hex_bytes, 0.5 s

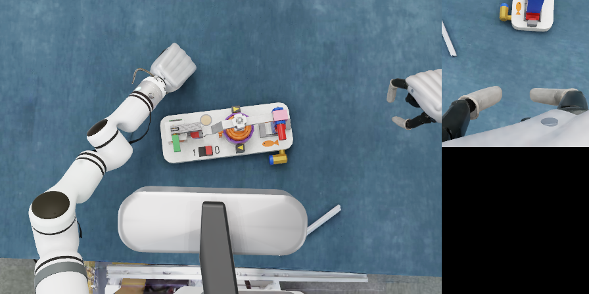R 346 901 216, -49 86 -10, -19 1 98, 30, tips -2 93 126, -16 119 151, -14 79 81, -30 80 71, -46 83 61. L -114 1105 343, -1 100 0, 64 1 77, 28, tips 0 90 124, 20 117 147, 18 80 82, 34 81 71, 54 79 71. Camera 1120, 0 99 15, 100 0 0

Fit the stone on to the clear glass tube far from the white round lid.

800800800800800800A7E8008008008008008008008008008008008008008008007FA7FF8077FF80680AFFF800800800800800800800800800800800800800800800
